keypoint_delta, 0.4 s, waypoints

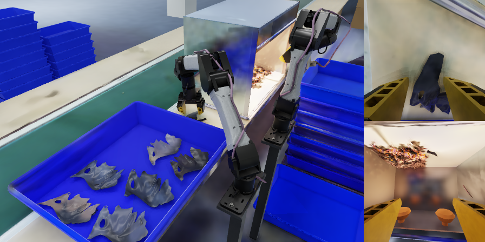R 472 456 1205, -68 55 48, -56 4 -83, 94. L 42 663 1043, 12 99 3, 96 -11 -25, 62. Camera 686, 0 56 83, 100 1 0

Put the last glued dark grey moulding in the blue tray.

R500500500502500504498500496 L500505497500501493491500492
